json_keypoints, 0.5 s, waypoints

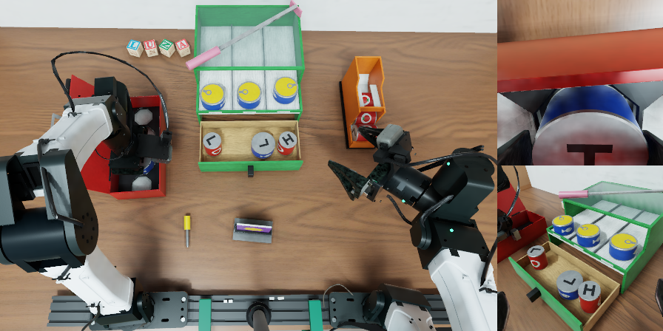R 294 -161 234, 65 72 -24, 74 -68 -2, 94. L 341 292 31, 1 -1 -100, -100 0 -1, 70. Camera 72 39 785, 32 -2 -95, 0 -100 3
{"right": {"points": [215.5, -247.3, 262.8, 252.0, -122.7, 234.9, 335.6, -199.5, 232.6]}, "left": {"points": [340.2, 293.7, 150.6, 296.3, 292.4, 30.3, 386.0, 292.2, 31.0]}}

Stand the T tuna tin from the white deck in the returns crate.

{"right": {"points": [346.8, -173.1, 277.9, 411.4, -77.8, 218.7, 456.0, -163.8, 208.9]}, "left": {"points": [318.8, 292.7, 200.0, 287.2, 292.2, 76.1, 375.2, 292.3, 85.2]}}
